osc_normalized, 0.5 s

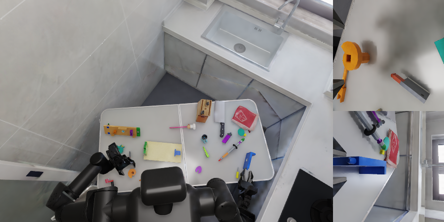R 103 -553 51, 87 -41 -27, -42 -91 0, 31. L 176 222 93, -40 -23 -88, 51 -86 -1, 73. Camera 76 -20 1373, 35 -2 -93, -8 -100 0

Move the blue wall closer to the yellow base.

[0.003, 0.002, 0.000, 0.000, 0.000, -0.001, 0.43, -0.003, -0.001, -0.013, 0.005, 0.048, -0.008, -0.34]
